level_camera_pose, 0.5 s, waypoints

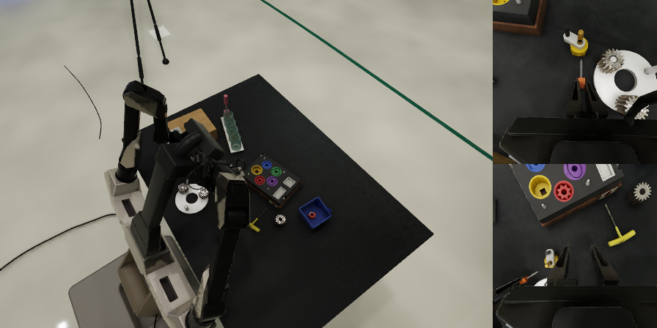R -55 947 493, 51 83 22, 37 1 -93, 40. L -193 998 594, 60 66 -46, -59 -2 -81, 12. Camera 1038, -1 84 55, 100 1 0
R486737373551583522537501407040 L452749398560566454441498419012

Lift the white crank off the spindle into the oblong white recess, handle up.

R476740383547585522541500409039 L443744408561565456442499418000
